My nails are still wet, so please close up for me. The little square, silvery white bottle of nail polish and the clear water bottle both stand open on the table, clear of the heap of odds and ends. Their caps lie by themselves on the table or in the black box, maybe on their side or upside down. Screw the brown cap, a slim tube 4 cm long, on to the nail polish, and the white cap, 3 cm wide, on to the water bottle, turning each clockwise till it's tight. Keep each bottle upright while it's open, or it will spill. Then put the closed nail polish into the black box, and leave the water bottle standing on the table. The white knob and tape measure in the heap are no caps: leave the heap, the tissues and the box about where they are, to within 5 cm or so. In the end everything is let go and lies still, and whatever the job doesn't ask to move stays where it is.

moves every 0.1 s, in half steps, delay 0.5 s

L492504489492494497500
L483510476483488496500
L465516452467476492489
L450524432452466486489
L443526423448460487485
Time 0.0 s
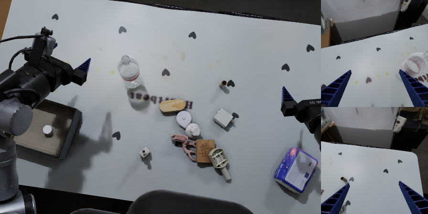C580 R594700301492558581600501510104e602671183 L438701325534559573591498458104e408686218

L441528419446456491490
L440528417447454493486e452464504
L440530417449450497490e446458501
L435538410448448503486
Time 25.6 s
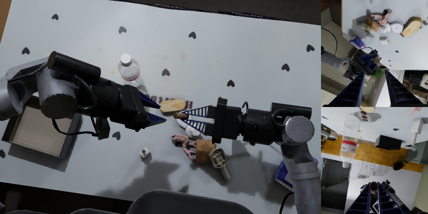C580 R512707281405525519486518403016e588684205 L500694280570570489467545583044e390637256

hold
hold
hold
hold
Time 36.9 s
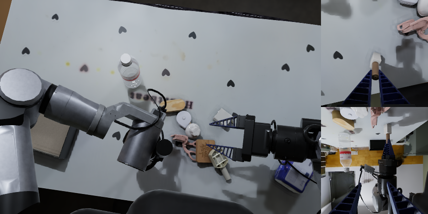C580 R531707269407533515484500401055e599676195 L486739258500600500590500457016e430645278

L543434516500474500490e525484507
L570436529502460498490e547492508
L585440531502450498490
L592438536502448500490
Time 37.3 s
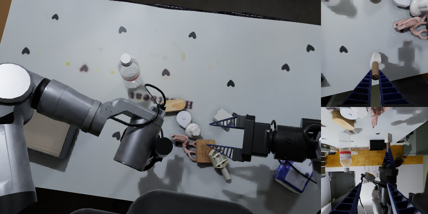C580 R531707269407533515484500401055e599676195 L486728258500600499590500457016e429639279

L590438536502448500490
L587440535502450498490
L583444531502452498490
L560460524500464500490
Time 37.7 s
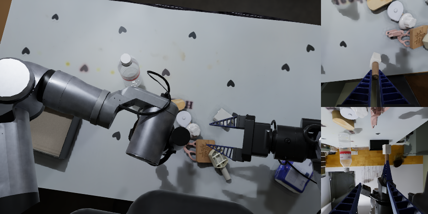C580 R531707269407533515484500401055e599676195 L496715261499600499598500479016e435635280

L539474517500478500490
L515488510500490500490
L506494503
hold
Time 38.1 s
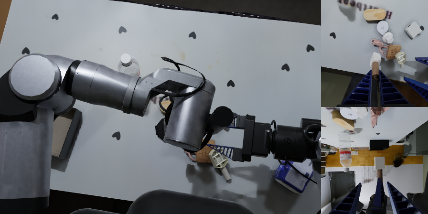C580 R531707269407533515484500401055e599676195 L514703268500600499599500516016e449630281

hold
hold
R490502501
R480506505
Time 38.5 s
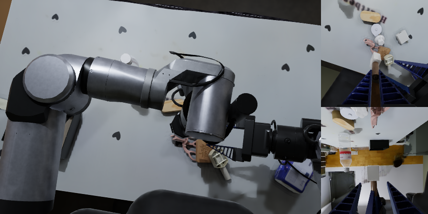C580 R531707269407533515484500401055e599676195 L521699271500600499596500530016e456627280

R463512507
R451516509
R456512506 Le500486500
R468510504 Le500484500
R480506503 L498500502
R486504500
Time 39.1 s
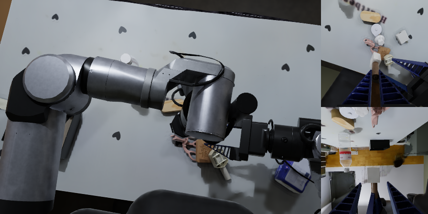C580 R528708270407533515484500401055e598677196 L521699271500600499596500530016e456627280

R494502499500500500460
R498502498500500500460
R500502498500500500460
R500502500500500500470
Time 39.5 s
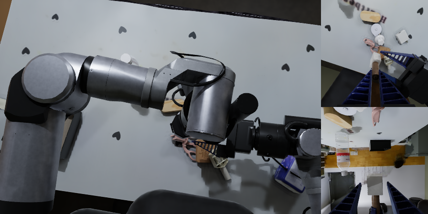C580 R521710271407533515484500401055e595679197 L521699271500600499596500529016e456626280

R500502500500500500470
R500502500500500500470
hold
hold
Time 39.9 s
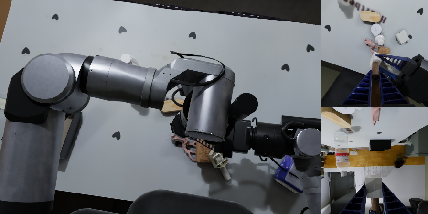C580 R519710271407533515484500401031e595680198 L521699271500600499596500530016e456626280

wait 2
L500500500500514500490
L500500500500530500490
L502500502500550500490
L502500502500566502490
L502500502500570500490
L504500501500570500490
L504500499502570500490
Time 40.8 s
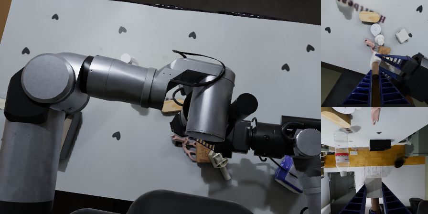C580 R519711271407532515484500401031e594680197 L521699271500600499597500526016e456625280

L504500499502570500490
L504500499500556500490
L504500499500540500490
L504500499500520500490
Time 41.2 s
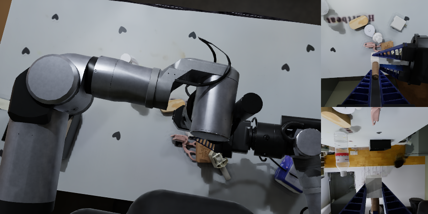C580 R519711271407532515484500401030e594680197 L521699271500600499597500474016e458625280

L504498499502506500490
L502498500
hold
hold
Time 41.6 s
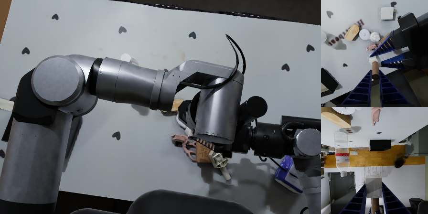C580 R519711271407532515484500401030e594680197 L521699271500600499576500435016e459626279

hold
R500498500500500500527
R500498500500500500527
R500500500500500500523
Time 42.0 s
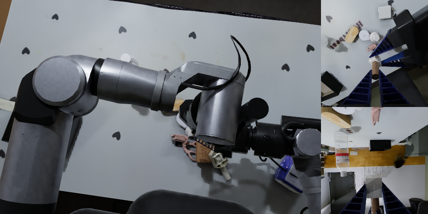C580 R519711271407532515484500401030e594680197 L521699271499600500572500431016e460625279

R500500500500500500505
hold
hold
hold
R508496499
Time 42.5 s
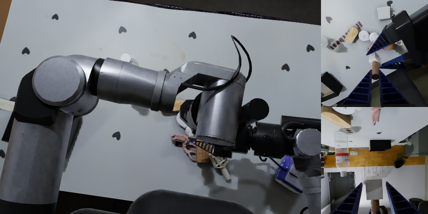C580 R519711271407533515484500401053e594680197 L522698270500600500572500431016e460625279

R516494498
R537486493 L480502503
R553480491 L460504503
R563480491 L416506507498496500490
R561480492 L382508508498494500490e382490510
R546486494 L360508509500494500490e361490501
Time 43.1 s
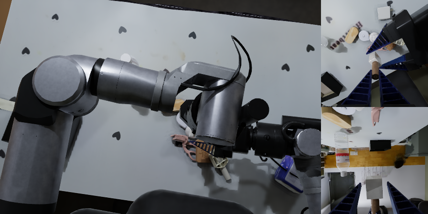C580 R520711271407533515484500401055e595679197 L521699270500600500572500431016e459625279

R528492496 L355510505500494500490
R512496496 L355510505
R506498499 L358508507500494500490
L358508507500494500490
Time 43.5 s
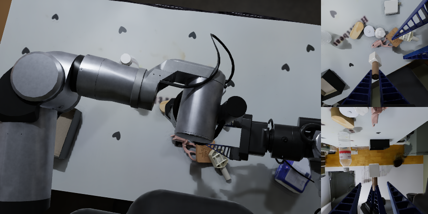C580 R530707269407533515484500401055e599676196 L510699272500600500573500432016e448625280

L358510507498494500490
L356510507498492500490e382484405
L356508507500492500490e397476395
L356508507500492500490
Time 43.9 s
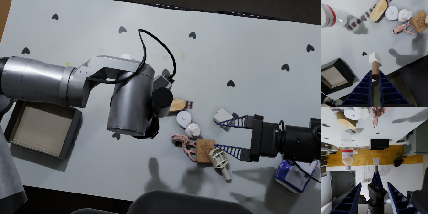C580 R535705269407533515484500401055e601674195 L480701274500600500576500435016e419623276

L356508507500492500490
L354510510500490502490
L354512510500490502490
L376526507498490500490
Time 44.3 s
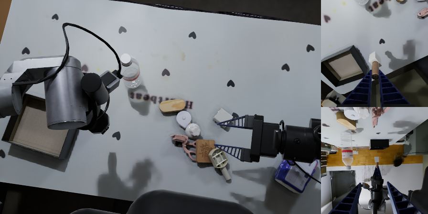C580 R535705268407533515484500401055e601674195 L454703276500600499578500437016e395619262

L396540506498490502490
L436566503498494502490
L462584501
L487598496
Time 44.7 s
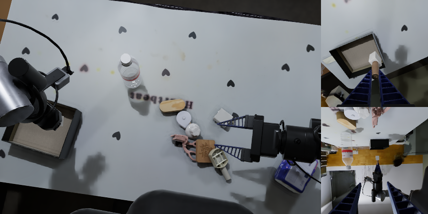C580 R536705268407533515484500401055e601674195 L425704278500600500580500440016e382610240

L491604495
L497588494
L497570494
L496544501
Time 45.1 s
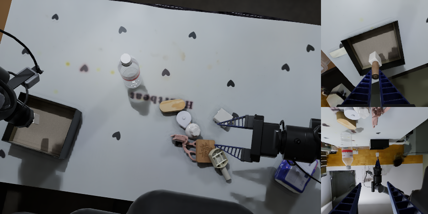C580 R536705268407533515484500401055e601674195 L404715280499600500583501444016e380608235

L498528498e498526500
L496514501e497516494
L500510500
L498504502
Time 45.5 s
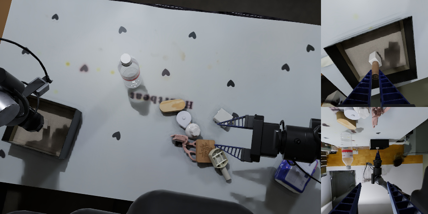C580 R536705268407533515484500401055e601674195 L403734280500600499583500444016e380618241

hold
hold
hold
L498500502502498500531
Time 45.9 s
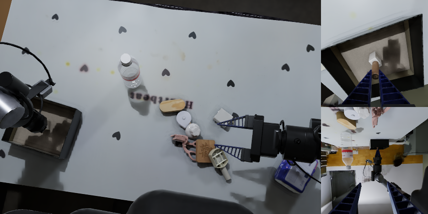C580 R536705268407533515484500401055e601674195 L403739280499600499583500444016e380623242

L498500502502500500531
L498500500500500500525
L500500500500500500506
hold
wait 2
